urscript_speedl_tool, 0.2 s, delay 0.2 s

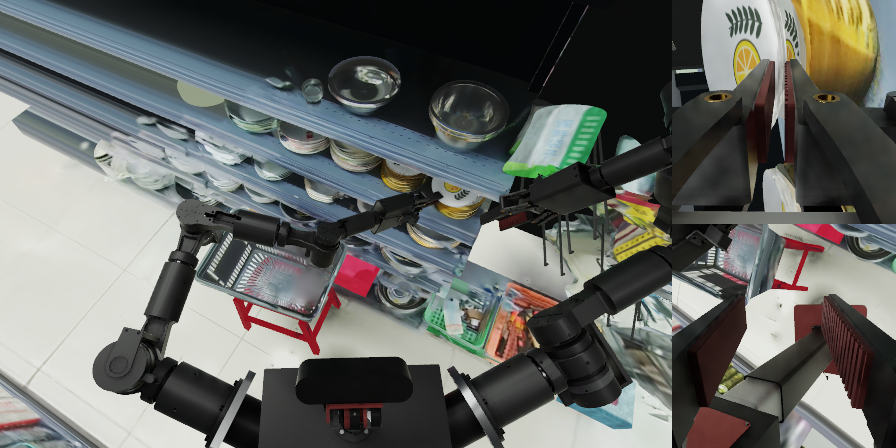R 332 704 410, -45 88 14, 89 46 -4, 47. L 256 856 577, 82 32 48, -28 95 -16, 6. Camera 962, -2 86 50, 100 3 0

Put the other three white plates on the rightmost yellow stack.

speedl(in_tool([0.000, 0.000, 0.000, 0.00, 0.00, 0.00]), a=5) # right
rq_move(112) # right
speedl(in_tool([-0.030, 0.004, 0.055, 0.00, 0.00, 0.00]), a=5) # left
rq_move(255) # left
